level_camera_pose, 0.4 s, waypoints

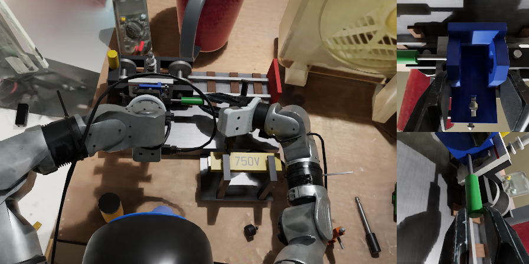R 67 636 402, -87 29 39, 5 -75 65, 14. L -34 612 387, -1 71 71, -100 0 -1, 39. Camera 716, 8 88 47, 100 -9 0
R517659350413529539505425565014 L492653347499571571400500499039

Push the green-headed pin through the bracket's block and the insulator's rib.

R515659350413529539505425566000 L492653347499571571400500499000
